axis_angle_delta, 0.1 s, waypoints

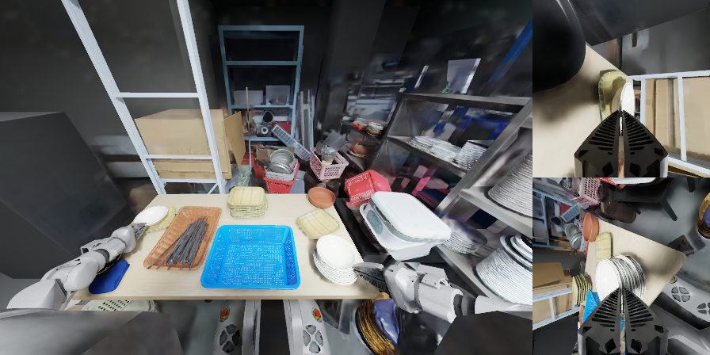R 153 -299 121, 64 37 -67, -58 -33 -74, 4. L 380 642 69, 89 18 -43, 43 4 90, 4. Base. Camera -114 24 683, 84 0 -55, 0 -100 0

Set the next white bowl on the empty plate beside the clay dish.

right position: 0.0 0.0 -0.2; rotation: 0.06 0.04 1.00 0.5; gripper: 0.0
left position: -0.6 -0.4 0.2; rotation: -0.08 0.30 -0.95 0.2; gripper: 1.6
base: 0.0 0.0 0.0
